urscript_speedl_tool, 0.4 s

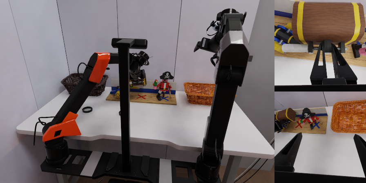R 325 166 831, -9 56 83, 96 25 -7, 94. L 1 373 1020, 9 66 74, 99 -15 1, 12. Camera 520, 0 41 91, 100 -1 0

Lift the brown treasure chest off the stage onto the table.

speedl(in_tool([0.000, 0.000, 0.000, 0.00, 0.00, 0.00]), a=5) # right
rq_move(0) # right
speedl(in_tool([0.078, -0.027, -0.102, -0.37, -0.16, -0.15]), a=5) # left
rq_move(255) # left
